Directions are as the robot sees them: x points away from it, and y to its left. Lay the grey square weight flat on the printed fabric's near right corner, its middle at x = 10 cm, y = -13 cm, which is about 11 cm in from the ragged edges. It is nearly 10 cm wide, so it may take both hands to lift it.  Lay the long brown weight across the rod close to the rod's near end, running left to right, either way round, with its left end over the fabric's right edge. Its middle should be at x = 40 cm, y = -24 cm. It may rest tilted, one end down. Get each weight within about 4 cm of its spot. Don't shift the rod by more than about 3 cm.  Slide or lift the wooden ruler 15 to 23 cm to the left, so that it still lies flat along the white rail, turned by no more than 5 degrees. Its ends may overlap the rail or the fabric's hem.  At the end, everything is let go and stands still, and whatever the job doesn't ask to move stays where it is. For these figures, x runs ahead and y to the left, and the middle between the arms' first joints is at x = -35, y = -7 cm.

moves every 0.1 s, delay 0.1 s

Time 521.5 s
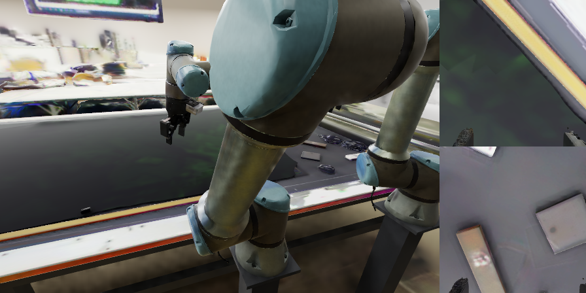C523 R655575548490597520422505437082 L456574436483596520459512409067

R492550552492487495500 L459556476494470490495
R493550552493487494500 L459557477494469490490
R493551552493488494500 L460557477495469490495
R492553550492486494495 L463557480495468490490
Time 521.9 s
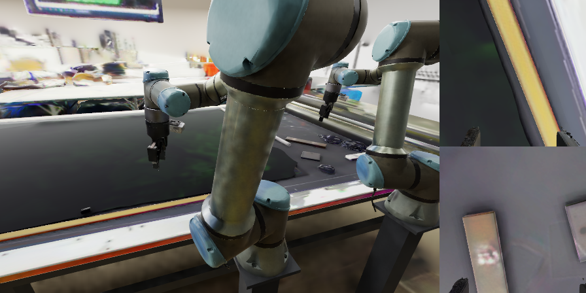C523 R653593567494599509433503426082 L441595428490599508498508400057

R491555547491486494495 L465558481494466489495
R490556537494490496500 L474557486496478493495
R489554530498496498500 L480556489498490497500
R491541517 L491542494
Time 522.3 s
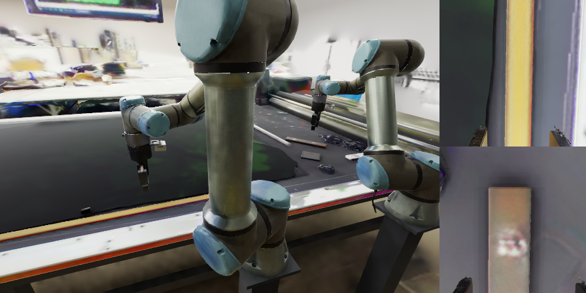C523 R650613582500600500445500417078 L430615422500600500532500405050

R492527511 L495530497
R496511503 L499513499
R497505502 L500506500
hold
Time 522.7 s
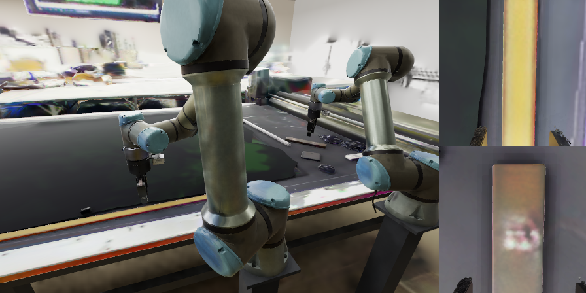C523 R647622586500600500445500417078 L428625421500600500532500405050

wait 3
R497504502 L500504499
R496508503 L500507499
R492517506 L500515498
R489523509 L501521497
R489525508 L501523496
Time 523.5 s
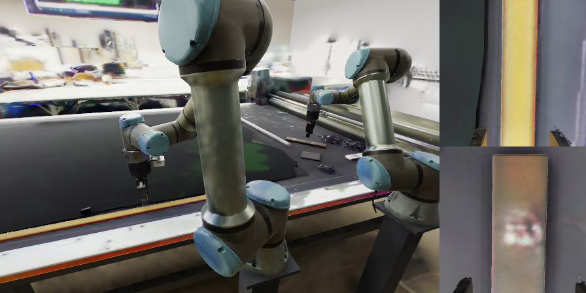C523 R646626587500600500445500417078 L428628420500600500532500405050

R492521506 L501520496
R497518503 L500515498
R499517502 L500512499
R500515501 L499509500
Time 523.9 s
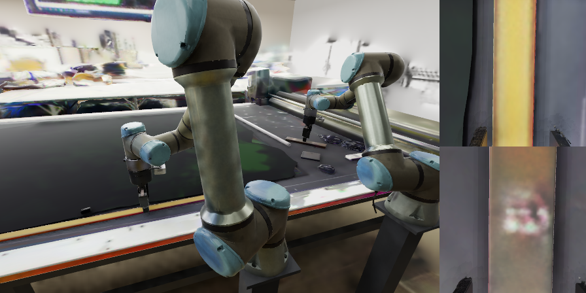C523 R643633589500600500445500417078 L428635419500600500532500405050

R500514499 L500508500
R500509498499501500478 L500505500500501500488
R500504498499501500478 L501503499500501499488
R500500500500500500500 L500500500500500500500
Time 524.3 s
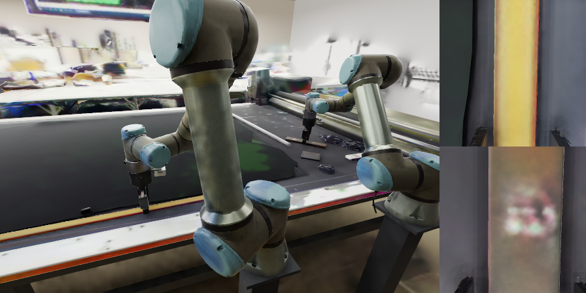C523 R643637589500600500444500417068 L428636419499600500532501405044

R500500500500500500516 L500500500500500500511
R500500500500500500520 L502497499500500500512
R500501499499500500518 L501499499500500500511
R500500500500500500505 L501497499
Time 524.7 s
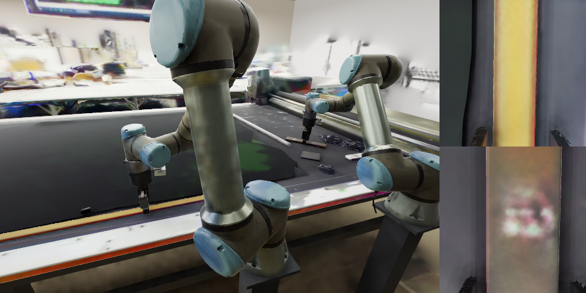C523 R643637589500600500444500417073 L428636419500600500532501405049

hold
hold
hold
hold
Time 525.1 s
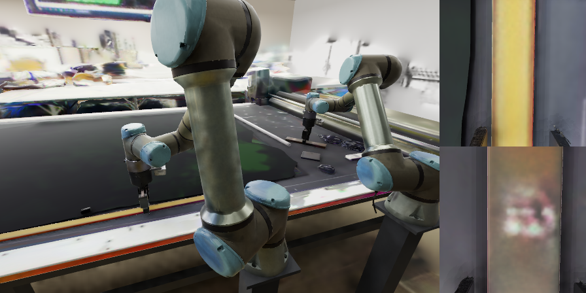C523 R643637589500600500444500417075 L429635419500600501531501405049

hold
hold
hold
L500501500
L500502499
L500502499
L501502498
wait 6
L501501499
L501501497
L501501497
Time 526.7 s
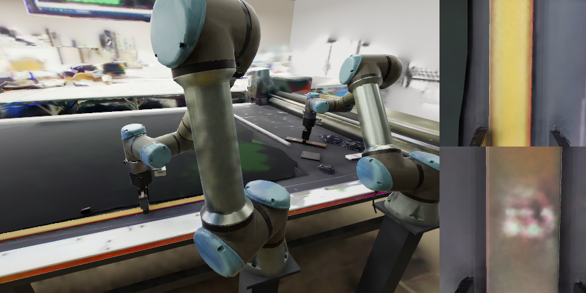C523 R643637589500600500444500417075 L429636418500600501531501405049

L500500497
L500499498
L501499498
L501499498
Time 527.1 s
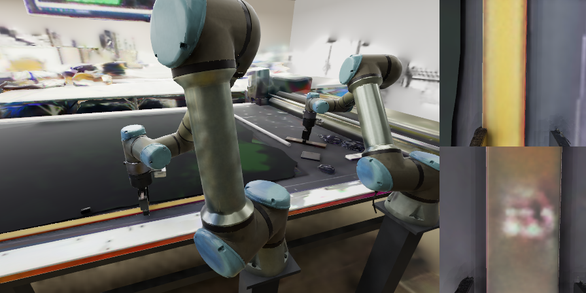C523 R643637589500600500444500417075 L429636417500600500531500405049

L501499498
L500499498
L500498499
L500499498
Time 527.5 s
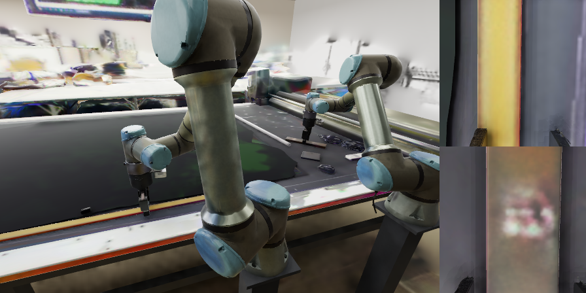C523 R643637589500600500444500417075 L429636416500600500531500405049

L500499498
L501499497
hold
L500499499
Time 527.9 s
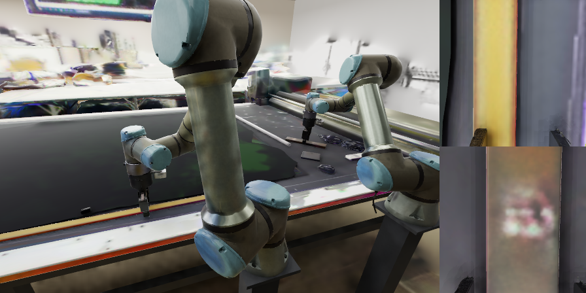C523 R643637589500600500444500417075 L430636416500600500531500405049

L500499498
L500499497
L501499498
hold
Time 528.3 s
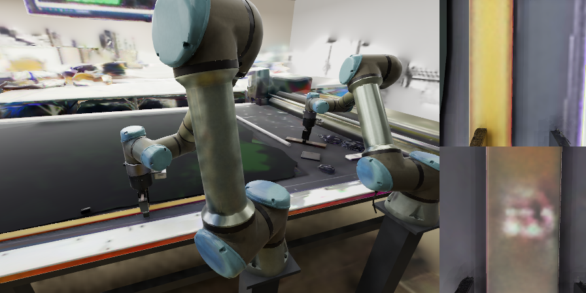C523 R643637589500600500444500417075 L430636415500600500531501405049

hold
hold
hold
L500500500
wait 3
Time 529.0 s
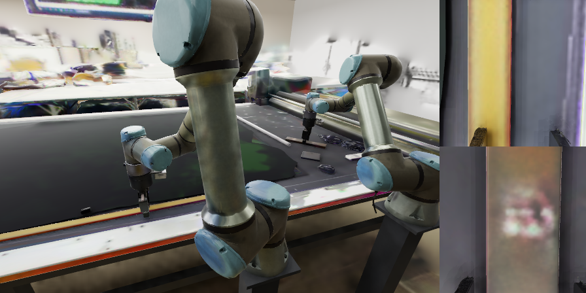C523 R643637589500600500444500417075 L430636415500600501531501405049

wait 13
L500502499
L501502497
L501502498
L501500497
L501500496
L502500495
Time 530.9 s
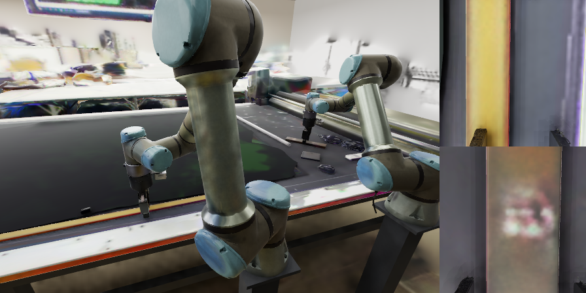C523 R643637589500600500444500417075 L430637414499600501531501405049

L502500496
L502500497
L501500497
L501500497
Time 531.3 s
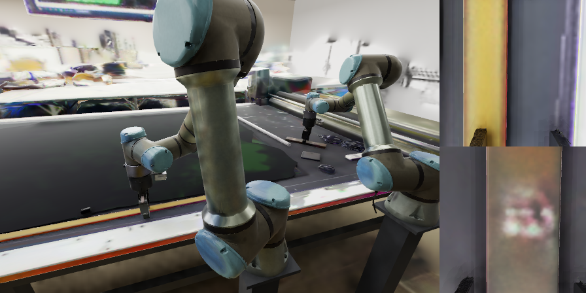C523 R643637589500600500444500417075 L430637413500600501531501405049

L501500496
L502500496
L502499496
L501499497
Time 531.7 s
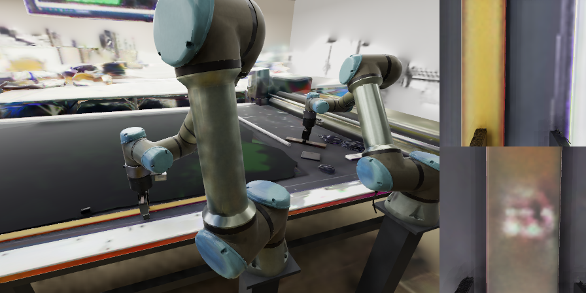C523 R643637589500600500444500417075 L431637412500600501531501405049

L501499497
L500500498
L501500497
hold
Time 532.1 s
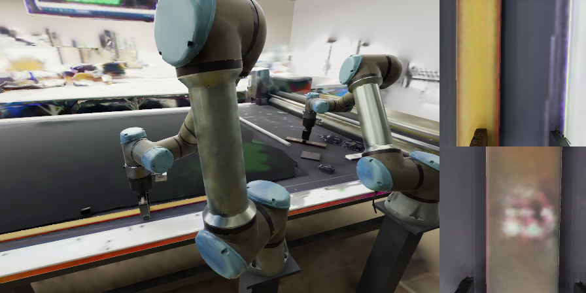C523 R643637589500600500444500417075 L431637411500600501531501405049

hold
hold
hold
hold
L500500500
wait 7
R500500500500500500481 L500497501
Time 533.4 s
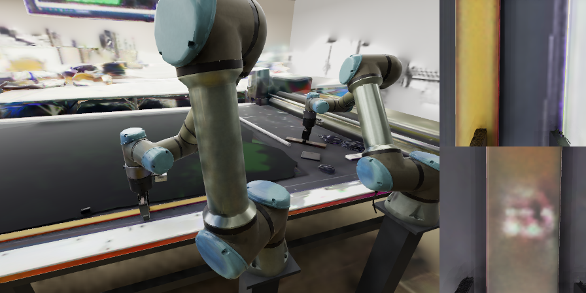C523 R643637589500600500444500417075 L431637411500600501531501405049

R500501500500500500481 L499495503
R500501500500500500472 L496495512
R500500500500500500488 L492496521499501500500
R500500500500500500475 L493499519
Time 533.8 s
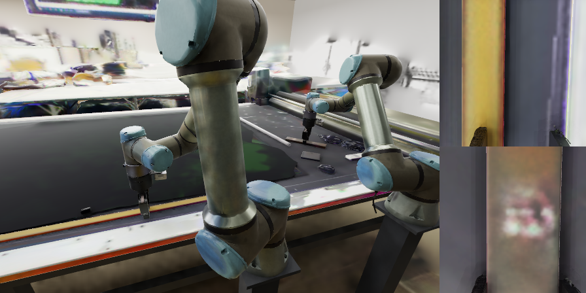C523 R643637589500600500444500417054 L430636413500600500531500405049

R500500499500500500477 L496501512
R500500499500500500477 L499503504
R500500499500500500477 L499503503
L499503501
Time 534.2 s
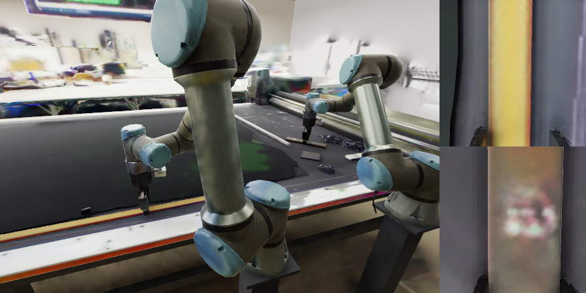C523 R643637589500600500444500417053 L429636417500600499531499405049

L500503500
L500503500
L500503500
L499502500500500500495
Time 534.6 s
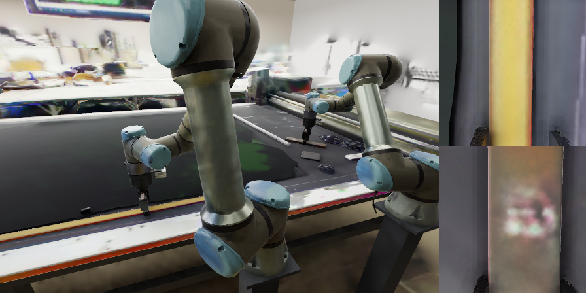C523 R643637589500600500444500417053 L429637417500600500531500405049

L499500500500500500495
L499499500500500500488
L500499501500500500493
L500498501501500500487
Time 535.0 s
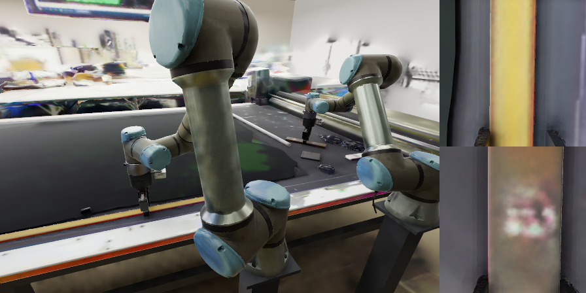C523 R643637589500600500444500417053 L429638417500600499531499405040

L500498501501500500494
L500498501501500500485
L500499500500500500490
L500499500500500500490
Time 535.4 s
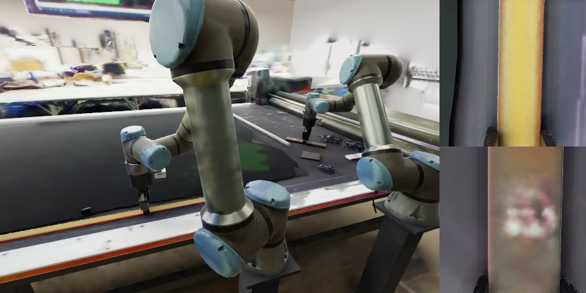C523 R643637589500600500444500417053 L429637417500600500531500405033

L500499500500500500490
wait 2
R500493500 L499498500
R500487500 L498496500
R496470501 L491496497
R491456503 L484498495
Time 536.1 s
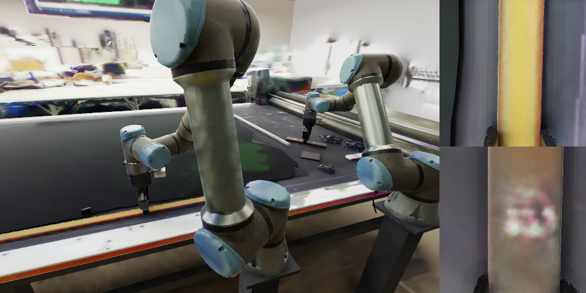C523 R643635588500600499444499417053 L429636417500600500531500405033

R469458502501487499490 L467500489
R449472498501474498490 L455501485
R430487496501464497490 L445501481
R427494495501465497490 L444501480
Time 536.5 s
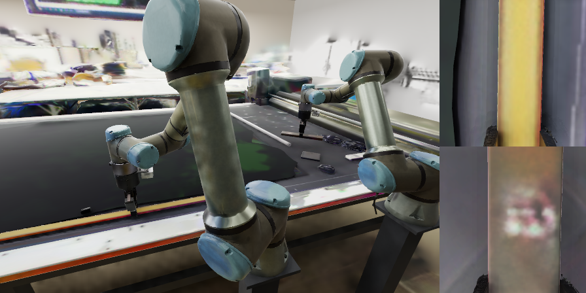C523 R631624587502600499461500408053 L416635413500600500531500405033

R425498495500465497490 L443502480
R425498494500464497490 L443502480
R432498495500468497490 L448502482
R438498496501471497490 L453502484
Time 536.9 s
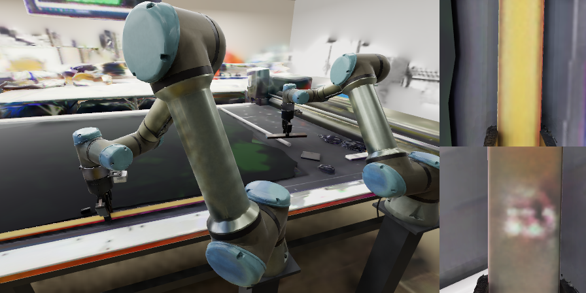C523 R604623584505600500505499400053 L395635407500600500531500405033

R458498499501481498490 L468503489
R471498500501486499490 L479504492
R489498502501494500490 L493504496
R494497502 L497503498
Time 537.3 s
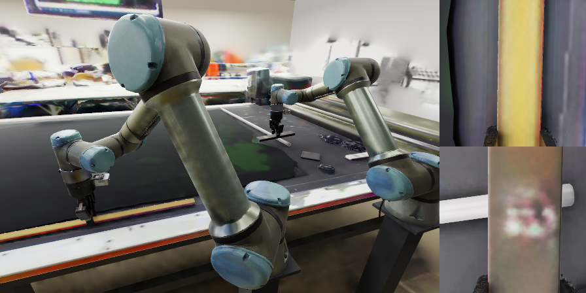C523 R589623582508600501528499404053 L384636403500600500531500405033

R499497503 L501502500
R500498502 L501502500
R500498502 L501502499
R500498502
R499498502
R500498502
R500498501
hold
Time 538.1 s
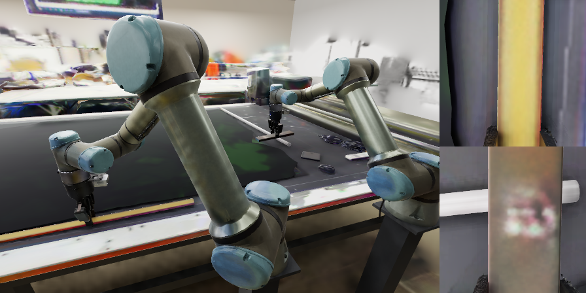C523 R589623583507600502530500405053 L384636402500600500531500405033

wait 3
R500505501 L500500500500500500514
R500510501 L500500500500500500508
R500517500 L500499500500500500518
R501523498 L500498500500500500509
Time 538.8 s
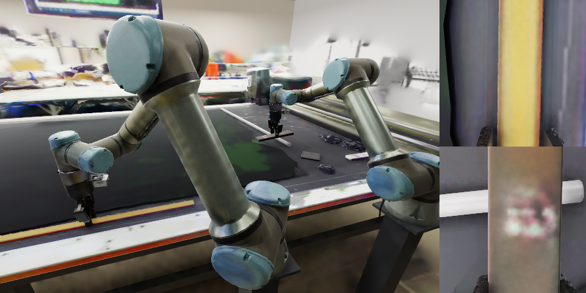C523 R588624584507600503530501405053 L384636402500600500531500405042

R501521498 L500489500500500500508
R501517498 L500480501
R501513498 L508461506
R501512498 L517450512
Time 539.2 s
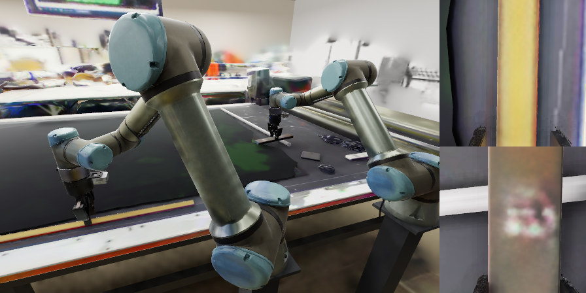C523 R588629583507600503530501405053 L385633402501600500531500405050

R501509498499501499514 L542457526
R501507498 L560476535
R500505498499500500521 L574493542
R499504498499499500513 L573495543
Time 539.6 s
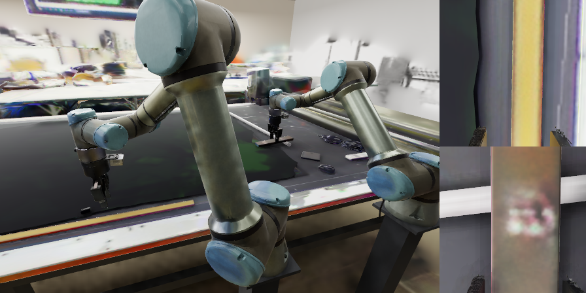C523 R589630584508600503529501404064 L400621411501600500531500405050

R499502497499500500507 L574497543
R501500497 L574497542500499500500
R500493498 L574498542
R499486499 L574498543
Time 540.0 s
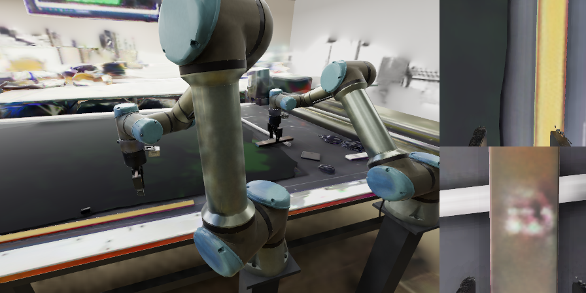C523 R589630583508600503529500404074 L427620427501600500531499405050

R501477499 L574498544
R502473498 L575498543501500499500
R509473493 L575498543
R515476491499499501500 L575498543
